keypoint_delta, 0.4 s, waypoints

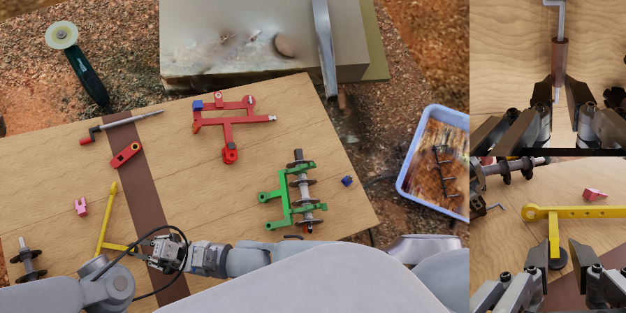R -237 1050 124, -90 39 16, 15 -6 99, 21. L -353 1076 27, -43 90 1, -75 -35 -57, 12. Camera 1213, 0 95 32, 100 0 0

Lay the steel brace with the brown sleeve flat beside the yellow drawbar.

R566448538491482500485446508 L504431525561527516543509504
